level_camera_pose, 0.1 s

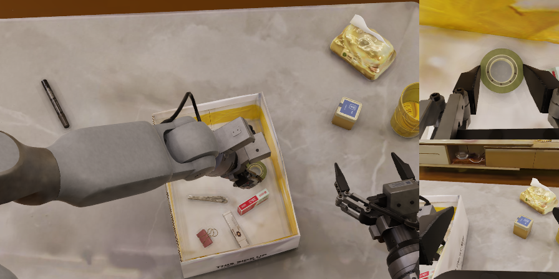R 258 813 322, -19 26 95, 98 2 19, 98. L 96 1034 384, 46 87 19, 38 0 -93, 47. Camera 1064, 0 92 40, 100 0 0
R565703330481526595598502519098 L524759346546587519538500407047

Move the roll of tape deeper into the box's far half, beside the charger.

L525754346546586519538500407032
